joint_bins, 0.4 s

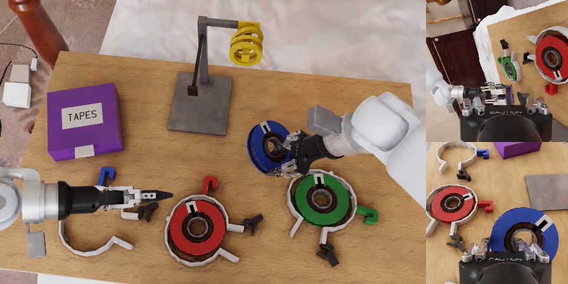R joints 44 49 -93 81 60 -14 -51, 539 -96 206, 2 54 -84, 100 -2 0, 43. L joints -88 -12 143 -120 42 -26 -22, 393 104 308, 31 -89 -34, 18 40 -90, 63. Camera 151 -32 1072, 44 7 -90, 17 -99 0

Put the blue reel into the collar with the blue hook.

114 102 144 152 133 152 135 0 137 120 125 128 85 124 135 162
